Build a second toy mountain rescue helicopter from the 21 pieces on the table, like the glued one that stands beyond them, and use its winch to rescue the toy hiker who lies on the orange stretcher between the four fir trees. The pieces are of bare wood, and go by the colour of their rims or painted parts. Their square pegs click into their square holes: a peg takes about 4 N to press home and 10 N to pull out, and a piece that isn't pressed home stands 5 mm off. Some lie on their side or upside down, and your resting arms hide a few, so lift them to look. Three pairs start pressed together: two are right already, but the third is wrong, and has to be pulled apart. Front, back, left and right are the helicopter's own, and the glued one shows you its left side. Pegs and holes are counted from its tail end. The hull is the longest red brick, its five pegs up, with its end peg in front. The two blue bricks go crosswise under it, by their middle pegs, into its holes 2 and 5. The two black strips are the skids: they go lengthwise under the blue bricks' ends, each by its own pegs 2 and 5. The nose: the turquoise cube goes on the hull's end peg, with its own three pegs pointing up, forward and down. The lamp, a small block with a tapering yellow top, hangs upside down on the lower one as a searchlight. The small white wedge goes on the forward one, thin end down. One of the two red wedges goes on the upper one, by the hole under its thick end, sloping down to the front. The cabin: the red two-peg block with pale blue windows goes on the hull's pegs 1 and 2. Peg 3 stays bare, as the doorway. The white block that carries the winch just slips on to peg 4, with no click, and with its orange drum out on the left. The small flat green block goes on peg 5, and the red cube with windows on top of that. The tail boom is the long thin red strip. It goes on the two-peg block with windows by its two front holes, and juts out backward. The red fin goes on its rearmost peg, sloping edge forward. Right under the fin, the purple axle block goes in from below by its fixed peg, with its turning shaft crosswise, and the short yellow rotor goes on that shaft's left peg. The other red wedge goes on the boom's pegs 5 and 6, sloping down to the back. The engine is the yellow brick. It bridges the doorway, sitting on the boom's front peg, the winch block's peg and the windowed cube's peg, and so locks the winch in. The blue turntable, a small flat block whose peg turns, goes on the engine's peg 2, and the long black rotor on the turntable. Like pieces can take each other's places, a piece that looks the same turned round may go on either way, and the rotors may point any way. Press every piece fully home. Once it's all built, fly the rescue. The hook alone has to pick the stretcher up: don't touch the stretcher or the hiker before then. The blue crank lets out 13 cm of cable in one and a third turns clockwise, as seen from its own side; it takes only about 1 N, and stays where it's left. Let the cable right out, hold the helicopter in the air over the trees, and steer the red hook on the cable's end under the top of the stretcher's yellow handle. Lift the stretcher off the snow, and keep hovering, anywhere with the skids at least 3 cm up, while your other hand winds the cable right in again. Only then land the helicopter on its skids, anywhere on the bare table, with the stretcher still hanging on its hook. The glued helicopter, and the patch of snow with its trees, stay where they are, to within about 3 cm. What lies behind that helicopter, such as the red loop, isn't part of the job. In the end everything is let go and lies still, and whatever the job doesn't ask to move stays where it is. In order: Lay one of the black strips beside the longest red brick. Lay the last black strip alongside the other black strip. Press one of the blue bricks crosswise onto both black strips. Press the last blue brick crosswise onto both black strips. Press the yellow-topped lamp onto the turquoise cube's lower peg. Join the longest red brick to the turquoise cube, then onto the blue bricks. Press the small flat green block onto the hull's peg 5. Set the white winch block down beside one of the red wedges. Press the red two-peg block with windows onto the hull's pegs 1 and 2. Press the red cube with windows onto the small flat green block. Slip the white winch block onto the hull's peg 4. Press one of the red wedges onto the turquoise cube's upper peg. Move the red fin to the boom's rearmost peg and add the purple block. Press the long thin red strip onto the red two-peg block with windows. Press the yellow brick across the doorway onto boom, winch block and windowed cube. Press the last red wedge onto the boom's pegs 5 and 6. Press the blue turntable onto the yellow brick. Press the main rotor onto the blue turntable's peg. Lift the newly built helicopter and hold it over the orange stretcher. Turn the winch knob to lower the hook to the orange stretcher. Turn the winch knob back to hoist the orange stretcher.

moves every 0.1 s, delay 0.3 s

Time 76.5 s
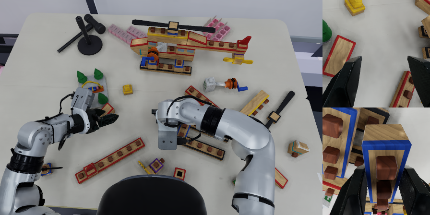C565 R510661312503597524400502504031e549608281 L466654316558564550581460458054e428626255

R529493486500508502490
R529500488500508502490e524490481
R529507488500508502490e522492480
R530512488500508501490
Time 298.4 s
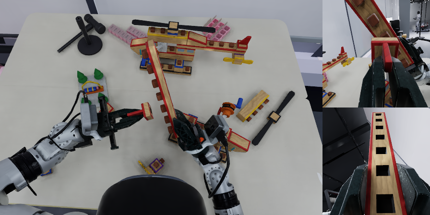C565 R509611298447424538490550586031e547651237 L493612299596482520523514404006e423607255

R494462516485503497490 L495498506523495504495
R495474516482503497490 L495498506523495504495
R496486515481504496490 L495497506523495505495
R496498514479504496490 L496497506523495505495
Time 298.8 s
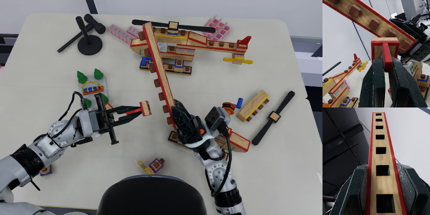C565 R508604302446430547494559581031e548651240 L492612301596482520526540412006e424609256

R495499513480504496490 L495497506523495505495
R495501513480504496490 L495497506523496504495
R496501513480504497490 L495497507523495504495
R495502513479504497490 L495497507523495504495
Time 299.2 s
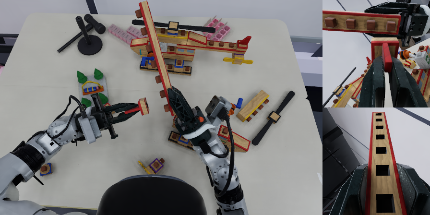C565 R506599308446446564502576565031e547650246 L491612302596482520527563427006e425612258

R495502513479504496490 L495497506523495505495
R495503513479504496490 L495496506523495505495
R496505514479504496490 L495496506523495504495
R495514516479504496490 L495498507523495504495
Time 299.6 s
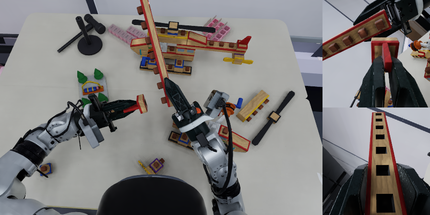C565 R505599313448465578509589545031e545648252 L490612304596482520526581448006e426614259

R494522517478504495490e481494512 L495500508523496504495
R493530516482503496490e482500502 L494502508519496504495
R494527512488503497490 L494504507515496503495
R495525510492503496490 L494503506512497502495
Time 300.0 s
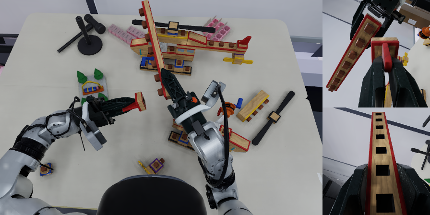C565 R503601318451487586515596523031e541645260 L489612306596482520523593473006e427617260

R493519507495501498490 L496502504510498501495
R494515505496500498490 L496500504508498500495
R496510503 L497498502505499499495
R494506501 L498499503505499499495
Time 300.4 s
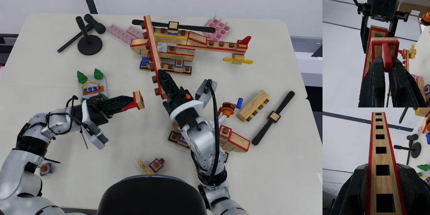C565 R502610322454502589517598507031e536646259 L488615308596482520520597490006e429621262

R493506500499500499490 L498500503505499500495
R491506500 L497501504506499500495
R491506500e489501496 L497501503506499500495
R491506500499500500490e489502495 L497501503507499500495
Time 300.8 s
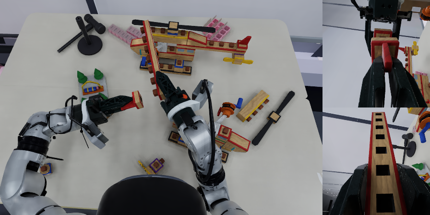C565 R501613323455505589518598504031e536646258 L487616309596482520519598497006e430622262

R494504500 L498499502505499500495
R496502500 L498498502503499499495
R496501499 L499496501
R497501499 L500496500
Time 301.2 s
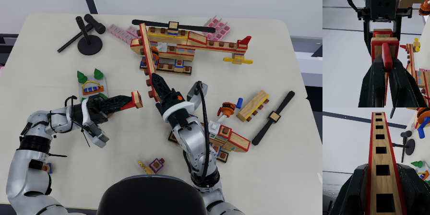C565 R498615323455506589518598502031e533647257 L486618310596482520517598504006e432624263

R497500499 L500496500
R497500499 L500495500
R498500499 L500495500
L500496500
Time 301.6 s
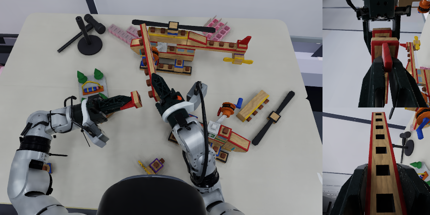C565 R498616323456506589518598502031e533647257 L486618310596482521517598505006e432624263

L500496500
L500497500
hold
hold
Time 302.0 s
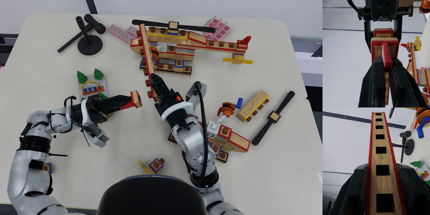C565 R498616323455507589518598502031e532647257 L486618310596481521518598505006e432624263

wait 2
R496499499
R493498497501498500490
R491498496501497501490
R491498496501496500490
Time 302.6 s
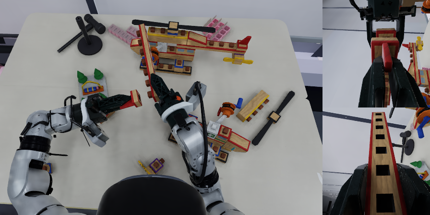C565 R498616323455506589518598502031e532647257 L486617310596481520519598506006e432624263

R491499497
R491501497
R493501498
R496500499
